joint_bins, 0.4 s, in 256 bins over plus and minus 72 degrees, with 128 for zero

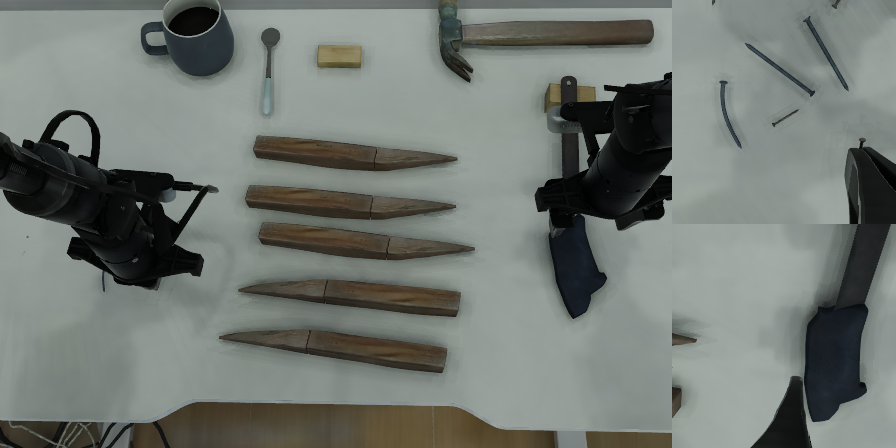R joints 7 123 -59 -1 30 4, 336 -258 89, 1 0 -100, 9 -100 0, 69. L joints -11 123 -47 5 16 -9, 287 241 46, 2 0 -100, -15 -99 0, 1. Camera -5 0 842, 41 3 -91, 0 -100 -3

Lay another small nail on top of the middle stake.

128 128 128 128 128 128 178 128 128 128 128 128 128 0
